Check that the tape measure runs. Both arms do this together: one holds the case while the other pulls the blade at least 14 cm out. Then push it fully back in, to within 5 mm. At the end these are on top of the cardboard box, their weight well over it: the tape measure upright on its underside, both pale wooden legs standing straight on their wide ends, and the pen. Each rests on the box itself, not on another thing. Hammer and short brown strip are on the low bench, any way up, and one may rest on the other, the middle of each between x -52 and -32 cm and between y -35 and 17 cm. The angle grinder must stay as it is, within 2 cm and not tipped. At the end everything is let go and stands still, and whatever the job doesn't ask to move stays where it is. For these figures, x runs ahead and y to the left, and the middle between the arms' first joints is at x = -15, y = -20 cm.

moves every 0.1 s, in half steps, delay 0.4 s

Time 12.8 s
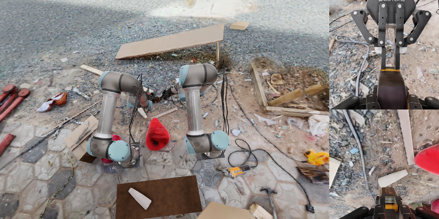C562 R481808441431572493510500400019 L473813440570571507509500400039

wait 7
R514486501
R528472502
R554444504
R578418507
R596400511 L496504501
R606388512 L496502499
R612382513 L498502500
R614380511
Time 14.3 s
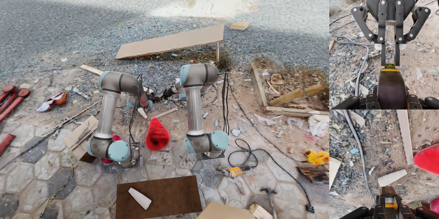C562 R485804441430571493510500401018 L473812440570571507509500400039

R600394510
R584410509
R558438505
R538460502
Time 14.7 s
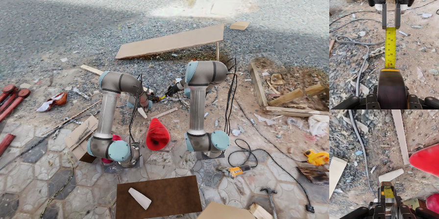C562 R498791443430571493510499400018 L473812441570571507509501400039

R520476500
R512488501
R506492501
R504496501
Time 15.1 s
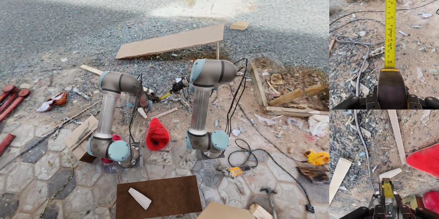C562 R507781443430571493510500400018 L473812441570571507509500400039

hold
hold
hold
hold
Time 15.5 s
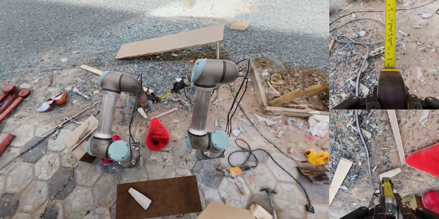C562 R508780444430571493510500400018 L473812440570571507509500400039

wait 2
R486514499
R472528498
R444556494
R422580491
R404598491
R394610488
R390614490
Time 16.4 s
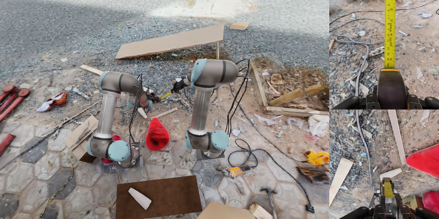C562 R507782444431572493510500400018 L473813440570571507509500400039

R388614489
R404598489
R420582490
R442560493
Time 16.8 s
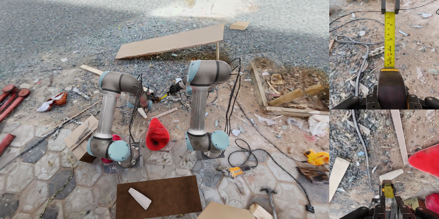C562 R495793443431572493510500400018 L473813440570571507509500400039

R456544494
R472530496
R482518498
R490512498
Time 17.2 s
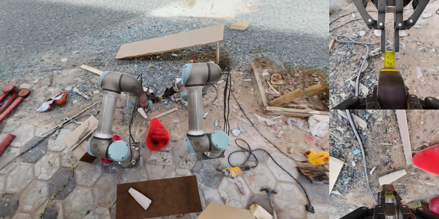C562 R485804441431572493510500400018 L473813440570571507509500400039

R494506499
R496504499
R496504499
R496504499
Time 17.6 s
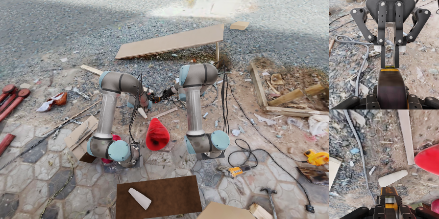C562 R482807441430572493510500400018 L473813440570571507509500400039

R496504499
R496502499
R498502498
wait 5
R498502498500500500516
R498502500500500500516
R498502500500500500516
R498502500500500500516
R498502498500500500516
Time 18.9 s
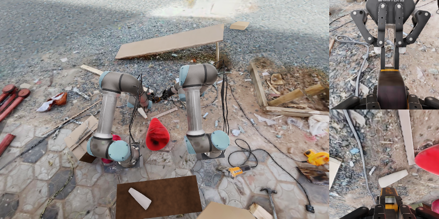C562 R481808441431572493510500400019 L473813440570571507509500400039

R498502498
R498502498
R498502498
R498502498
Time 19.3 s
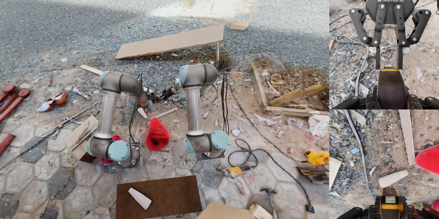C562 R481808441431572494510501400034 L473813440570571507509500400039

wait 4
R510490500 L486486499
R518480502 L472472498
R536462504 L438450484503500503490
R550446507 L406432471505500505490
R552444506 L373426443514502511490
R550448505 L348424421520502519490
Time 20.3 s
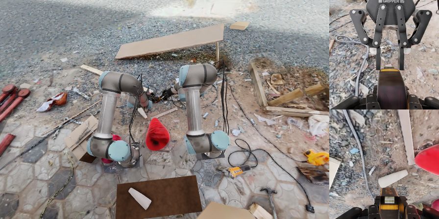C562 R481808441431572493510500400035 L472812440570571507509500400039

R536462504 L332428401525506526490
R524476503 L322430390528508531490
R514486503 L315432383529514535490
R508492502 L314434380530518540490
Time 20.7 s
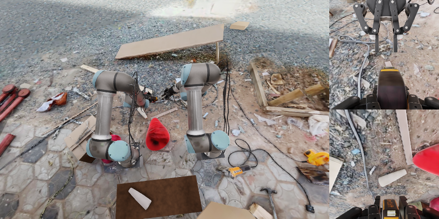C562 R487802441430572493510500400035 L461804436568573509509504400039

R506494501 L312436378527524543490
R504496501 L311438375527528545490
R504496501 L311440373522532546490
R502498502 L311442373520534548490
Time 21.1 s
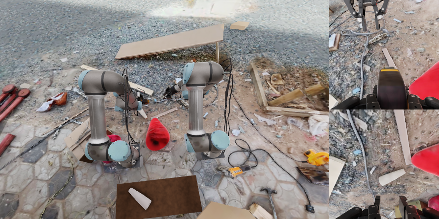C562 R489800442430572493510500400035 L439796423558580516503517401039

L312442372514536548490
L312444372510538547490
L310444371504538546490
L310446371500538545490
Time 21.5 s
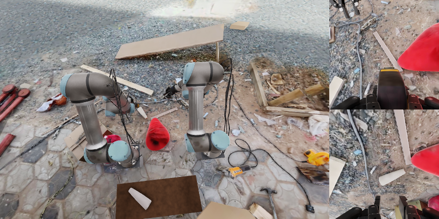C562 R490799442430572493510500400035 L416788409545588519488527404039

L310452369497538542490
L310456369493536539490
L308468369490534535490
L308480369487534532490
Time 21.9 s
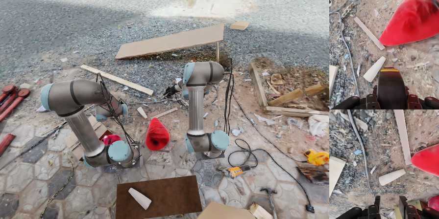C562 R490799442431572493510500400035 L393782394529594517468526409039

L308500369484532527490
L308516371483532523490
L327548383482530518490
L349576396482528514490
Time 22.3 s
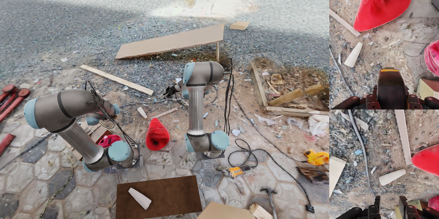C562 R490799442431572494510501400035 L370777378515598511451517415039

L390586424486520509490
L426586448490514506490
L458564470495508503490
L477544483
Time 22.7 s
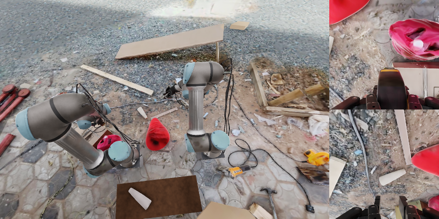C562 R490799442431572493510500400035 L348780364507600502439506421039

L490524492
L495514495
L497506497
L498504500
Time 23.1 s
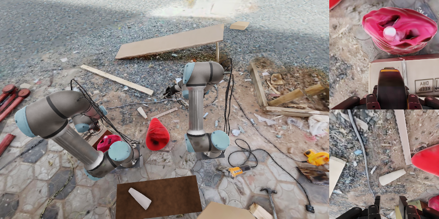C562 R490799442431572493510500400035 L340789358504600498435502424039

hold
hold
hold
hold
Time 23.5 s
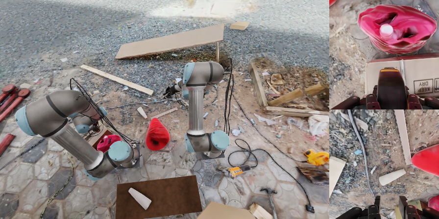C562 R490799442431572493510500400035 L339791358504600498434501425039

hold
L500518500498500498490
L500536502495500495490
L499558504494500492490
L499576506492500490490
L499572504494500492490
L499564504495500495490
L502544502498500498528
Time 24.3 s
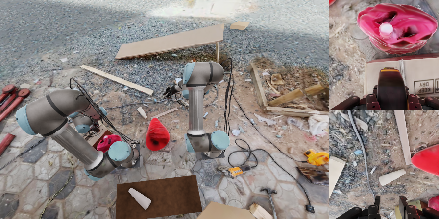C562 R490799442431572493510500400035 L339794358505600497434501425039

L502526500498500498528
L502514500500500498528
L502506500500500500528
L500504500500500500522
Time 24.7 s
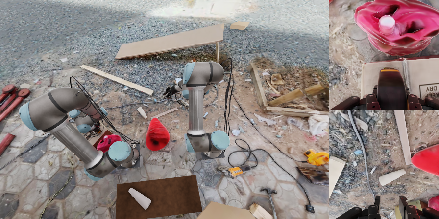C562 R490799442431572493510500400035 L339802358508600494434501425039

L500502500500500500507
hold
hold
hold
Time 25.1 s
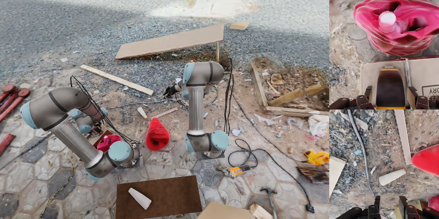C562 R490799442431572493510500400035 L339803358508599495434501425067

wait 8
L500480500
L500460500
L500418500
L501384496
L505374452500486502500
L510372408500474502500
L516386358499456504500
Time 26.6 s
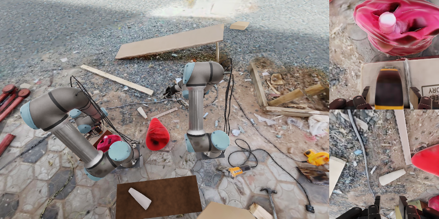C562 R490799442431572493510500400035 L339801358509599494434501425067

L522400322499444506500
L526414301496432507500
L531422290496424507500
L535426282496416507500
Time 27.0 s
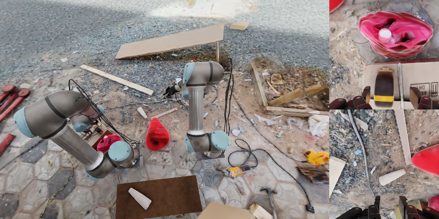C562 R490799442431572493510500400035 L339786352508600495439501420067

L537430281496412507500
L541430280496406507500
L546432279494402509500
L550434280494398509500
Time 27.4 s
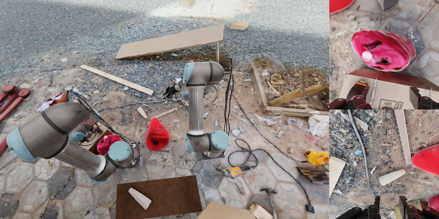C562 R490799442431572493510500400035 L342775328507600496464498407067

L554434280492394508500
L559436282492392508500
L565436283492390506500
L573438285492388506505
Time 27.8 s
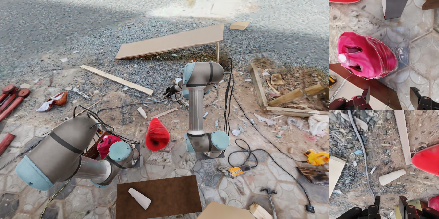C562 R490799442431572493510500400035 L346766301505600496503496400067

L581440287492388506505
L594442292490388508506
L603444296490388508506
L620448306490388508500
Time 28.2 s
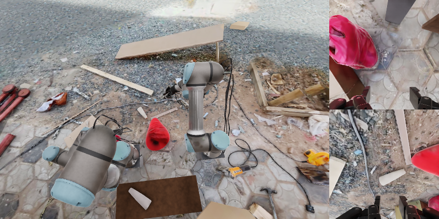C562 R490799442431572493510500400035 L353759275504600495547494412067

L634450313490390506500
L652452327490390506500
L665452340488392506500
L680450358489392504500
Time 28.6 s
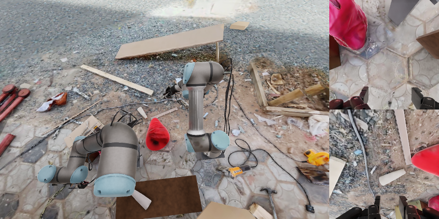C562 R490799442431572493510500400035 L364752250504600493582493443073

L691448373489394504500
L702444396489394504500
L710440416489396504500
L717438448489398502500
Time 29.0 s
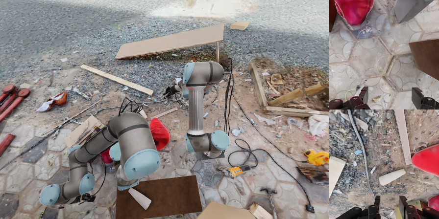C562 R490799442431572493510500400035 L382746229505599491599494485074

L720438478489400502500
L720440517489402502500
L717442547490406500500
L702450570492416500500
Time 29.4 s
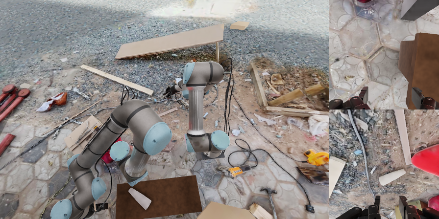C562 R490799442431572493510500400035 L406740216508599489596496529074

L685456587492424500500
L650468581494440501500
L619478572496454499500
L577486550496470499500
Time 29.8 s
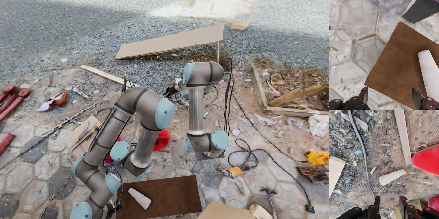C562 R490799442431572493510500400035 L432732218512599489577498564074

L546492533498482500500
L525496518498490500500
L512498509
L507500506
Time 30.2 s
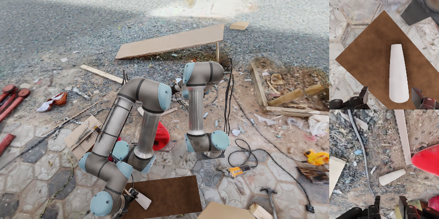C562 R490799442431572493510500400035 L450728227514598490559500581074

L503500503
hold
hold
hold
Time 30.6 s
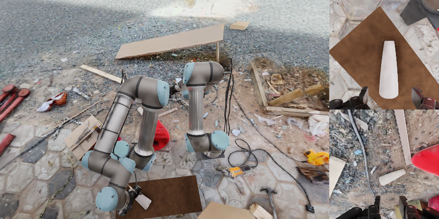C562 R490799442431572493510500400035 L453728229515598490556500583074

hold
L498516500497502495500
L498532500494500490500
L496566501486500478500
L495594503480500471500
L495616503478500470500
L496628501480500471500
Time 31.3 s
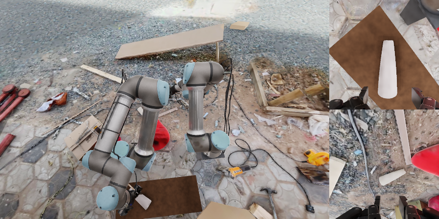C562 R490799442431572493510500400035 L453729230516598489555500583074

L498620500484502480500
L498606498490502488500
L498582498493502494500
L498562498
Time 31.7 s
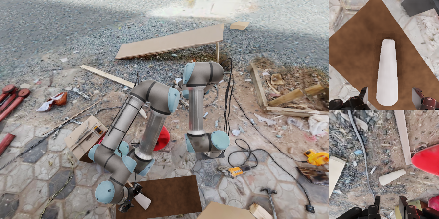C562 R490799442431572493510500400035 L453740230527595482555500583074

L498542500
L498524500
L498514500500500500460
L498506500500500500460
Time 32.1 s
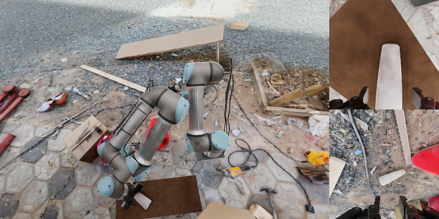C562 R490799442431572493510500400035 L452752230532592478556500583074

L500502500500500500460
hold
L500500500500500500460
L500500500500500500460
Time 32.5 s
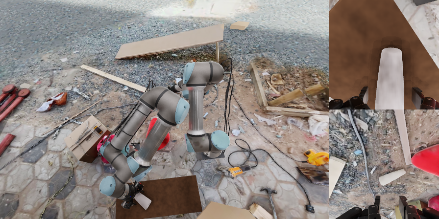C562 R490799442431572493510500400035 L452755230532592478556501583073

L498500500500500500460
L498500500500500500460
hold
hold
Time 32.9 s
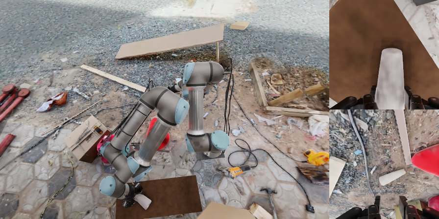C562 R490799442431572493510500400035 L452755230532592478556501583046

hold
hold
hold
hold
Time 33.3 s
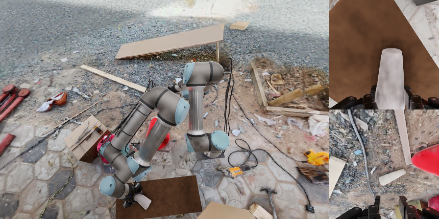C562 R490799442431572493510500400035 L452755230532592478556501583046

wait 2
L502482500
L500462500
L485432486504506499490
L467406472509512498490
L422414448520528494490
L381428426530542492490
L341452425540558488490
L311472429546570488490
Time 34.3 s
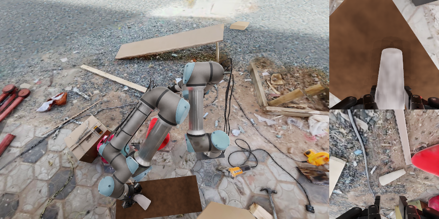C562 R490799442431572493510500400035 L451750230532592478557500582046

L291490453551578485490
L282502478555582484490
L280514510559584483490
L283522537562582481490
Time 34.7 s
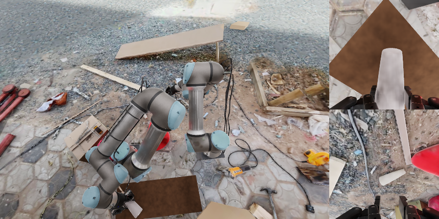C562 R490799442431572493510500400035 L437742222532593485570487570046

L290532566566580480490
L298536586566576478490
L309542609569574477490
L320546624569572475490
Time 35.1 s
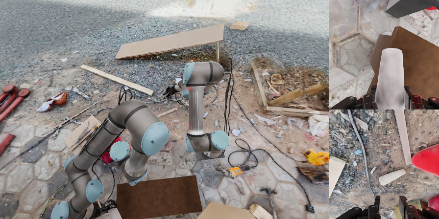C562 R490799442431572493510500400035 L411742219535593496588469537046

L332550638571570475490
L341554649571568475490
L346556654573566475490
L348558654573564475490
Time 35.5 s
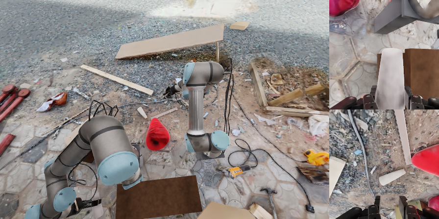C562 R490799442431572493510500400035 L387747230545589509590456497046

L345558652571560475490
L342558647572556473490
L340560646569552475490
L340560646567548474490
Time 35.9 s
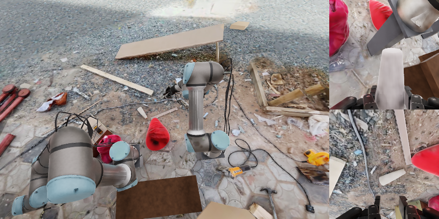C562 R490799442431572493510500400035 L367753248558579520578453459046

L345560650563544473490
L349560653561542473490
L354562658557538474490
L357562661555536475490
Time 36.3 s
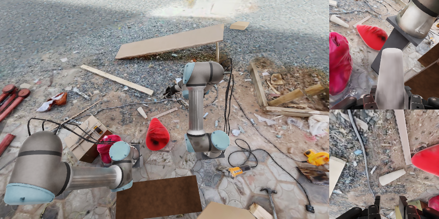C562 R490799442431572493510500400035 L348760265571565526560463430046

L362562666550532476490
L366564669548528478490
L378562661542524479490
L388562653537520482490
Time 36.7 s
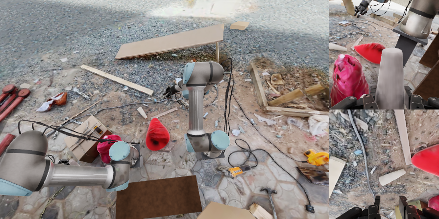C562 R490799442431572493510500400035 L330767284582550528543477413046

L416560618526516485490
L440560585519510490490
L466546552510506494490
L481532529505504497490
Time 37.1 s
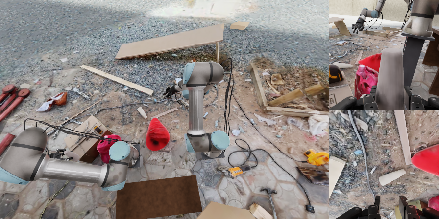C562 R490799442431572493510500400035 L314774303589536526531491405046

L491518514
L495508505
L498504502
hold
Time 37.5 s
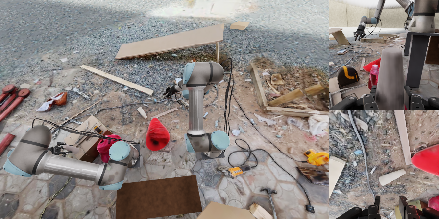C562 R490799442431572493510500400035 L307781313592531525527497404046

hold
hold
hold
L500512500502500498490
